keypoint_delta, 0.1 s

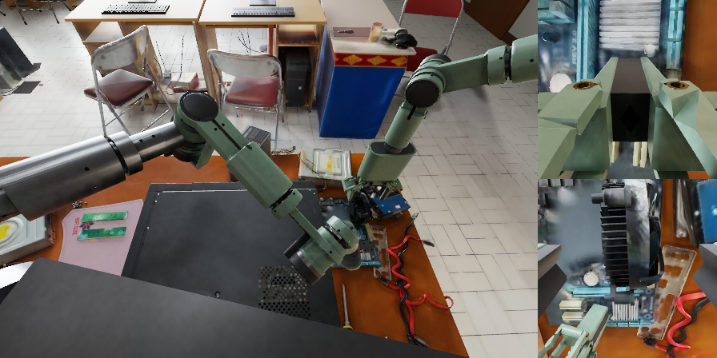R 271 588 392, 0 100 0, 100 0 3, 74. L 230 682 267, 33 91 25, 9 23 -97, 0. Base. Head 12 52. Camera 708, 1 79 61, 100 -1 0

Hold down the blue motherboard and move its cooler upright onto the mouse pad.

R499514499496499497504500501 L500500500499500500499500500 B500500500 E500499
